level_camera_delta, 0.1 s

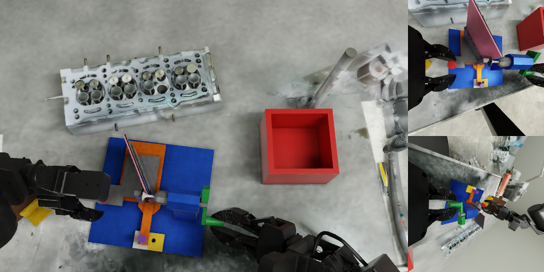R 30 882 111, -79 49 37, 12 -47 87, 19. L -228 920 162, 32 95 -1, -12 3 -99, 41. Camera 993, 0 95 32, 100 0 0

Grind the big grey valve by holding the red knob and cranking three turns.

R501514516500500500481 L499502494498500500497
